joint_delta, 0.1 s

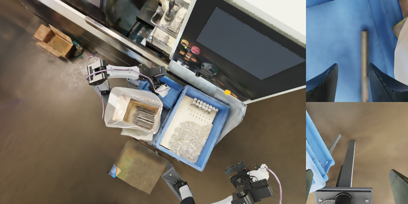R joints -12 86 110 -87 -6 -10, 277 -447 305, 46 1 -89, 0 -100 -2, 87. L joints -30 93 60 -28 37 45, 273 148 90, 4 -72 -70, -100 -8 3, 35. Camera 96 -7 1299, 9 11 -99, 78 -62 0

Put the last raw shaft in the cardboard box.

L501525474501483513499
